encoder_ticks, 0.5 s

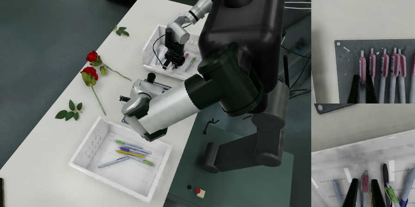R joints -39 -60 61 -95 -50 57 -115, 252 -282 37, 0 1 -100, 97 -24 0, 22. L joints -63 35 -84 -84 36 58 8, 309 99 31, 20 -1 -98, -4 -100 0, 10. Camera 38 609 1007, 19 -52 -84, -94 -35 0
1604,1365,2742,972,1476,2691,740,22,1334,2449,1091,1087,2459,2710,2144,10

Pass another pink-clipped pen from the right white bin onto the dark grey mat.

1605,1372,2745,985,1478,2685,735,23,1339,2446,1090,1101,2458,2699,2148,0
